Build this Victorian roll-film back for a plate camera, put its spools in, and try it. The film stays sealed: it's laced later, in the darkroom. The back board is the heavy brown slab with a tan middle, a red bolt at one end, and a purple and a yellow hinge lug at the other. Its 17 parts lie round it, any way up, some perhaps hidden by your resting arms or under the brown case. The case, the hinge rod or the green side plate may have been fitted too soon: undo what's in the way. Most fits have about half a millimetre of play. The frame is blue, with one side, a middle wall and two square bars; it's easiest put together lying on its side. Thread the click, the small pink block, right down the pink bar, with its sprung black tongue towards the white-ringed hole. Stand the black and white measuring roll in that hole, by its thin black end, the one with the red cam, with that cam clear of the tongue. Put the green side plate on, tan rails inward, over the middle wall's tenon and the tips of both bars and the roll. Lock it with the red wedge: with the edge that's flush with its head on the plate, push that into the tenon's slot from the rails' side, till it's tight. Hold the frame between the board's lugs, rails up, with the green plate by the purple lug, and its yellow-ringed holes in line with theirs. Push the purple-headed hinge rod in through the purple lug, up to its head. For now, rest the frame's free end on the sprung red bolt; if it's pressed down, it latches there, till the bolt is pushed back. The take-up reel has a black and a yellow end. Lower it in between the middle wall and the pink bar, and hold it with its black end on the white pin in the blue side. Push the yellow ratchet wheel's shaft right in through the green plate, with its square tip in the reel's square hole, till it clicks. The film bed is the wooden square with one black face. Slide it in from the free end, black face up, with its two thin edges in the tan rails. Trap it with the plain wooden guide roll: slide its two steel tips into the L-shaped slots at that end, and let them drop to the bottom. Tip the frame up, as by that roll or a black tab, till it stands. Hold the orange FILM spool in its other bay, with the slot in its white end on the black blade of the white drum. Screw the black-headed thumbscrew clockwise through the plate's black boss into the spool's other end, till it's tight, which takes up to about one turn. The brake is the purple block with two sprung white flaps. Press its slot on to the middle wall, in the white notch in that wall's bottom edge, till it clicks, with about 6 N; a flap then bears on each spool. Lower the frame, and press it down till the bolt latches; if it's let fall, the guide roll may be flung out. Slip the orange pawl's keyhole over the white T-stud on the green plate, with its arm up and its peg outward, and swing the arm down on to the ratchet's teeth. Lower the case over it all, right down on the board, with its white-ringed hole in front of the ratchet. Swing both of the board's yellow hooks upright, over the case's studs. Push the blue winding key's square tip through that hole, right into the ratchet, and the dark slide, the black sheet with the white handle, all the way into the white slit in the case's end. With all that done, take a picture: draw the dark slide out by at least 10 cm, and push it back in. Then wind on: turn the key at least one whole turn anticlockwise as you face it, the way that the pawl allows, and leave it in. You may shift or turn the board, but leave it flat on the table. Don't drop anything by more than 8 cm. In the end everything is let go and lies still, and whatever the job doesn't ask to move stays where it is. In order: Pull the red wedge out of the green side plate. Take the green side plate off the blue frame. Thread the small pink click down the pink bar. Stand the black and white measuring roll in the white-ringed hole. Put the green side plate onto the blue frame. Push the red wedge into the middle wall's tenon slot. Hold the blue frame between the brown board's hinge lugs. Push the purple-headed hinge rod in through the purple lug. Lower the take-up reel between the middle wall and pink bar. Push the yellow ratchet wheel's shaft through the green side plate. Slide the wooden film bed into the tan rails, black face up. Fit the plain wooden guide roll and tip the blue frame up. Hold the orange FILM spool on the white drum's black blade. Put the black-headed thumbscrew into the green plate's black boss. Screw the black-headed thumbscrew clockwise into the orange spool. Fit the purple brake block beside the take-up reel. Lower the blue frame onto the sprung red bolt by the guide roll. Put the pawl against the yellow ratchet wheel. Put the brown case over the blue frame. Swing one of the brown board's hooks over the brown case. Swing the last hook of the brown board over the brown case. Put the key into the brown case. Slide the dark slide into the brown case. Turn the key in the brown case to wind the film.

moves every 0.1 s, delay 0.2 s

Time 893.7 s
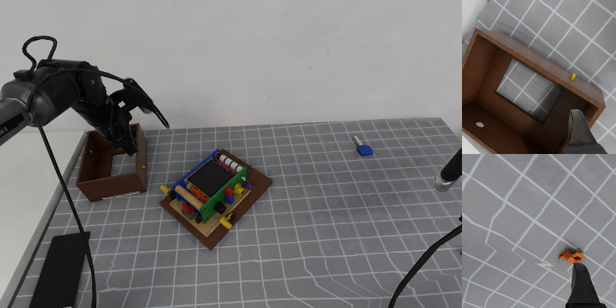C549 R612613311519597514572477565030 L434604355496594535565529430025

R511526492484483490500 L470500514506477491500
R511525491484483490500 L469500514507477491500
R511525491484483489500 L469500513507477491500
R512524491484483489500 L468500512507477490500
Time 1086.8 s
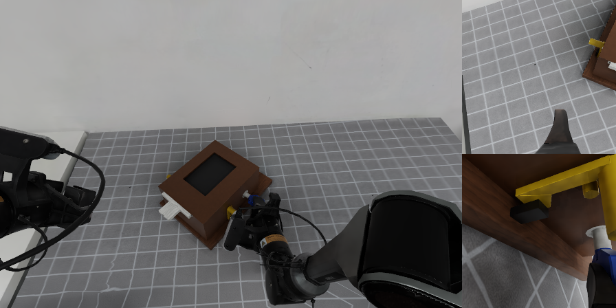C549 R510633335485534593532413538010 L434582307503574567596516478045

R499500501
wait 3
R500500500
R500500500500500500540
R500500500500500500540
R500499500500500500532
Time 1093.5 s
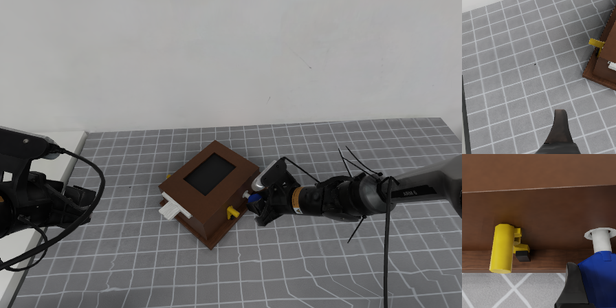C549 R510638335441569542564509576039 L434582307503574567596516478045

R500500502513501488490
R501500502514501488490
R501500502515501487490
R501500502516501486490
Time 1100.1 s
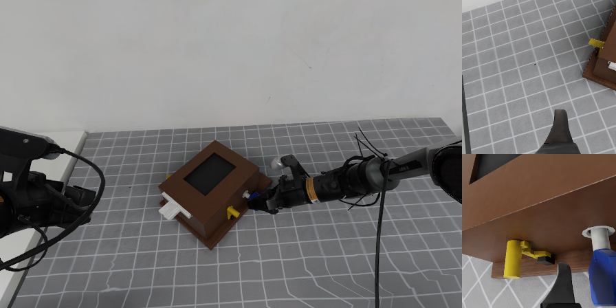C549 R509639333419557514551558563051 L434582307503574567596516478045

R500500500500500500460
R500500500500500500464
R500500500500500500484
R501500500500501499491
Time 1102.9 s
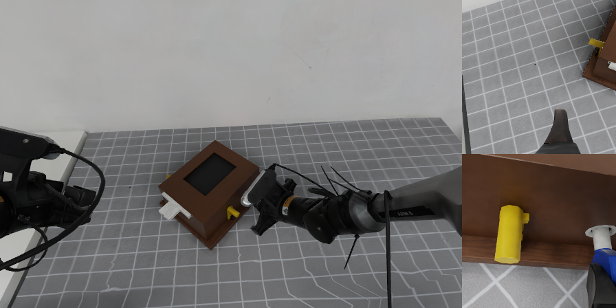C549 R510636335455569557563479575010 L434582307503574567596516478045

R502499504521501484491
R502499504522501483491
R502499503522501483491
R502498503521500483491
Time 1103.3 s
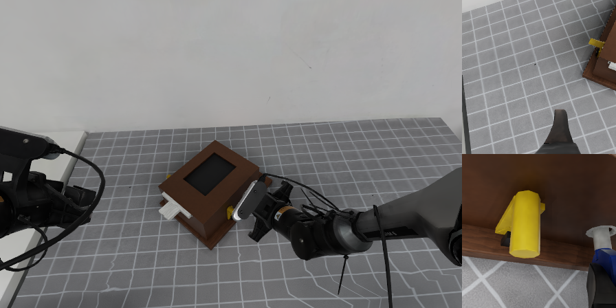C549 R510636335466562571558455568010 L434582307503574567596516478045

R501498503521500483491
R501498503521501483491
R500498503521501483491
R500498503515501488491
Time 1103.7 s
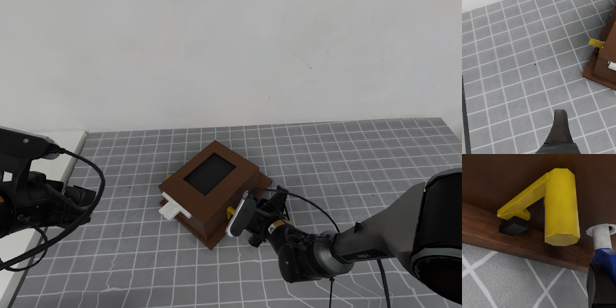C549 R511635335476550583548432555010 L434582307503574567596516478045

R500499503508501493491
R500499503504501497491
R500499502503500499491
R500499502
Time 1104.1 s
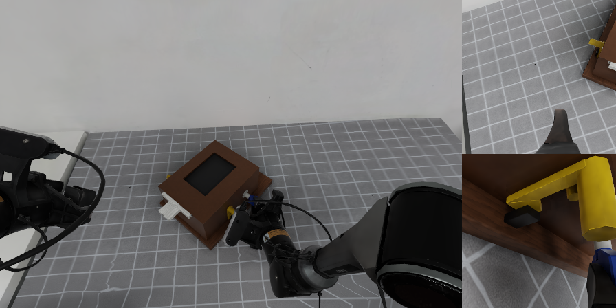C549 R511634335482541589539420545010 L434582307503574567596516478045

R500499503
R500499502
hold
hold
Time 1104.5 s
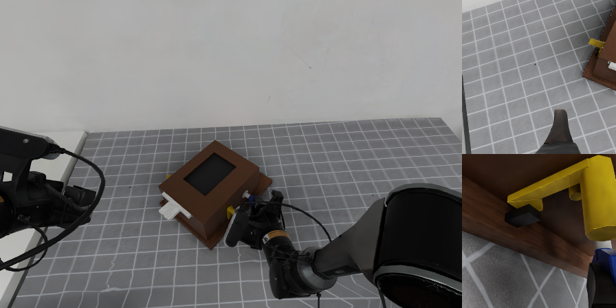C549 R511634335482540590538419544010 L434582307503574567596516478045

hold
hold
hold
R499500501500500500540
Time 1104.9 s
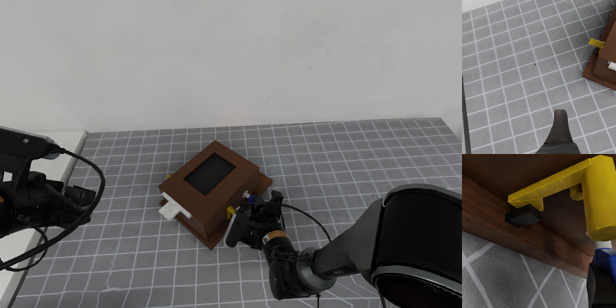C549 R511634335482539590538418543010 L434582307503574567596516478045

R499500501500500500540
R499499501500500500532
R500500500500500500512
hold
hold
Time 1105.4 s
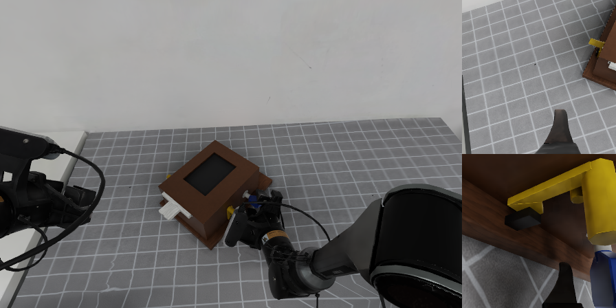C549 R510634335482539590538418543050 L434582307503574567596516478045

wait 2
R500500500494500505500
R500500500488500510500
R500501499483499514500
R500503497481498515500
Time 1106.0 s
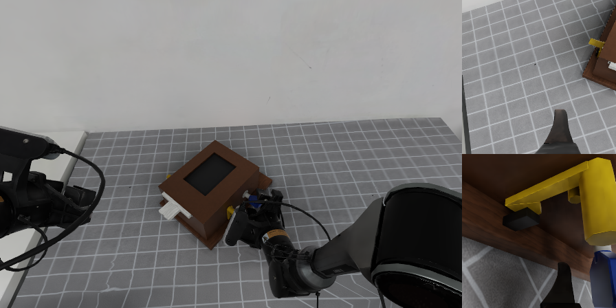C549 R510634336481541589540420545051 L434582307503574567596516478045

R500504496480498515500
R499504495480498515500
R499503495480498515500
R499503494480498515500
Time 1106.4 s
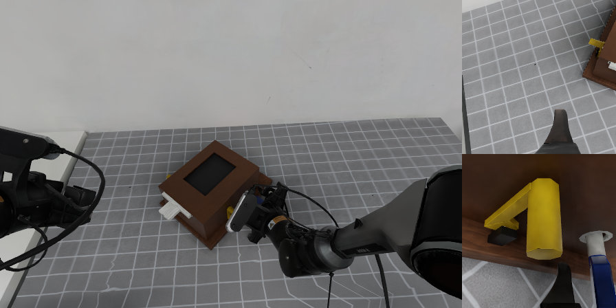C549 R510634337473553580552438559051 L434582307503574567596516478045

R500503494480498515500
R500503494480499515500
R500503494481499514500
R499502494482499513500
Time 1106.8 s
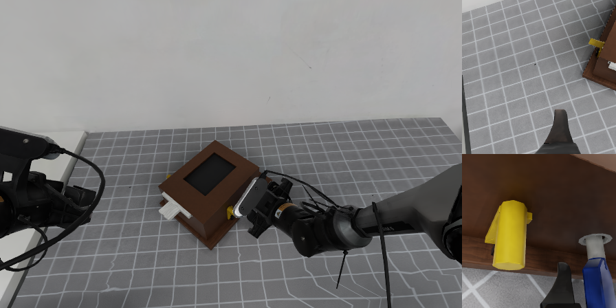C549 R510636337461563568561462570051 L434582307503574567596516478045

R498500495483498513500
R498498496485499512500
R498497497485499512500
R498497498486499512500
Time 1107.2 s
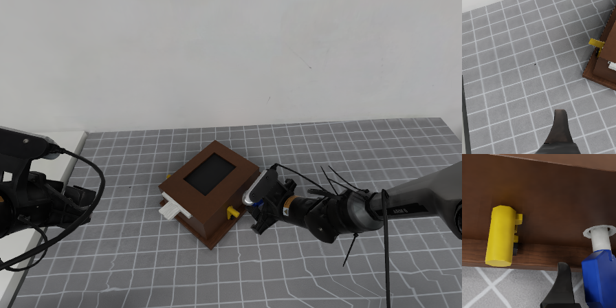C549 R510638336451568554564487575051 L434582307503574567596516478045

R499497498484499512500
R499498498483499513500
R498499498482499515500
R498500497482498515500
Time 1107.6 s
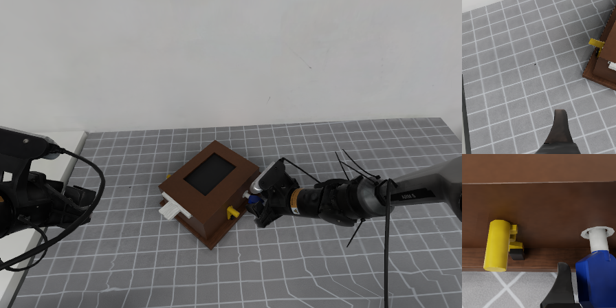C549 R510638335441569542564508576051 L434582307503574567596516478045

R497499497482498515500
R497498497482498515500
R498498497482499515500
R498498497482499515500
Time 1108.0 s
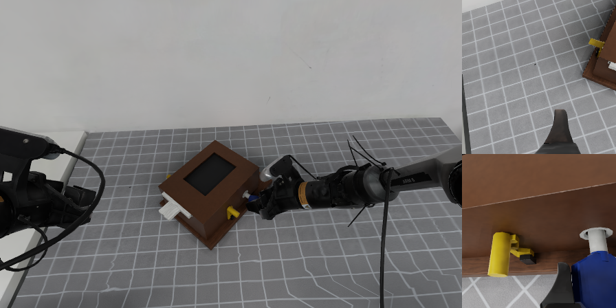C549 R509638335429565528560534572051 L434582307503574567596516478045

R499499498488499510500
R499499499494499505500
hold
hold
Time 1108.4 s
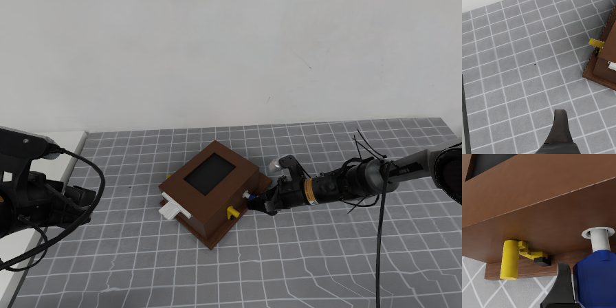C549 R509639334420558517553554565051 L434582307503574567596516478045

hold
hold
R499499501500500501460
R499499501500500501460
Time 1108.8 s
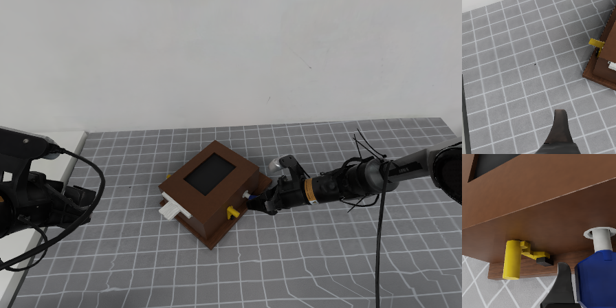C549 R509639333420558516553555565051 L434582307503574567596516478045

R500500501500501500461
R500500500500501500461
R500500500500500500461
hold
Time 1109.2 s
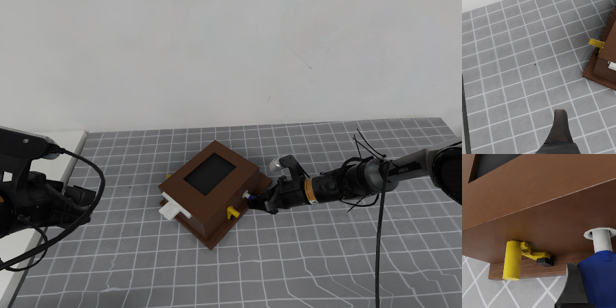C549 R508639333420557516552556564039 L434582307503574567596516478045

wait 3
R499500501506501495490
R499500501512501490490
R500501503517502486490
R500500503519502484490
R500500503519502484490
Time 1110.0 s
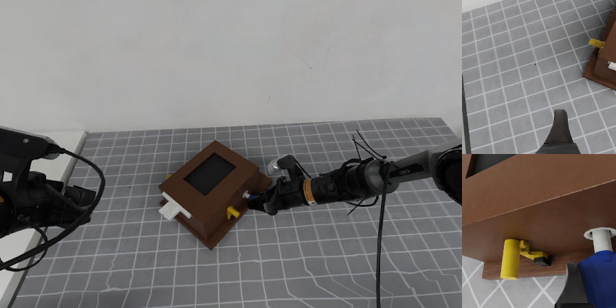C549 R509639334423560520555548568039 L434582307503574567596516478045

R500500503520501483490
R500500504519501484490
R501500504519501484490
R500499504517501485490
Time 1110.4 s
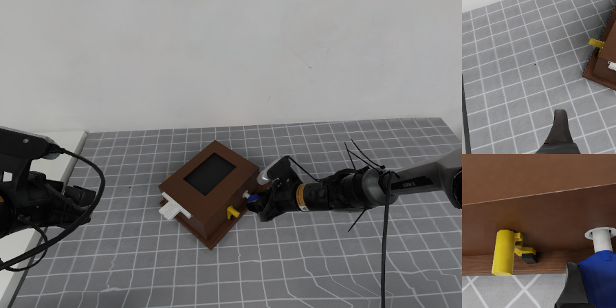C549 R509638334434567534562523575039 L434582307503574567596516478045

R500499504516501486490
R500499504515502487490
R501499504515501488490
R501499504516501487490
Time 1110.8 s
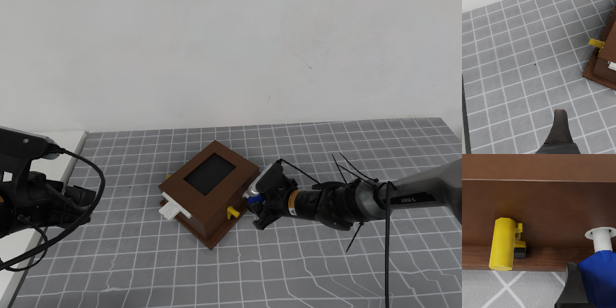C549 R510637335446569548564498576039 L434582307503574567596516478045

R500499503517501486490
R500499503518501485490
R501499504519501485490
R501499504520501484490
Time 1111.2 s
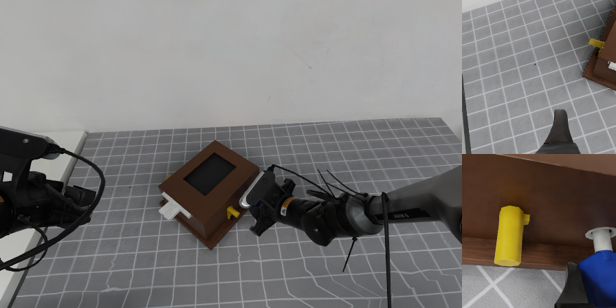C549 R510637335456567560563476574039 L434582307503574567596516478045

R501498504521501484490
R501498504521501484490
R501498504520501484490
R500498503520501483490
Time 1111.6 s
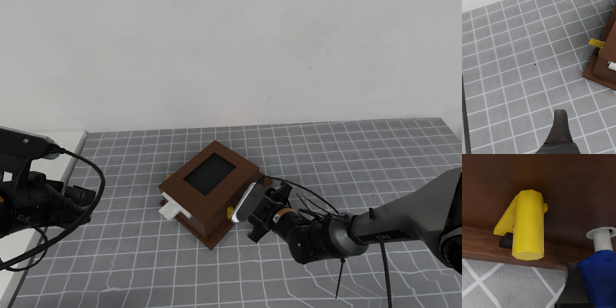C549 R510636335467560573558452565039 L434582307503574567596516478045

R499498502520501484490
R499497502520501484490
R499497502519500484490
R499498502513500489490
